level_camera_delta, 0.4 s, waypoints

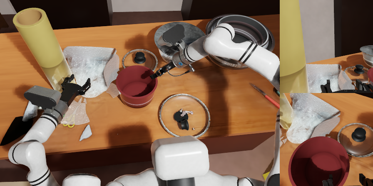R 75 654 538, -44 84 31, 68 9 72, 62. L -232 633 483, 23 25 94, 97 4 -25, 62. Camera 816, 0 83 55, 100 0 0

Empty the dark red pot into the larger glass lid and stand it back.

R558453405487498475501
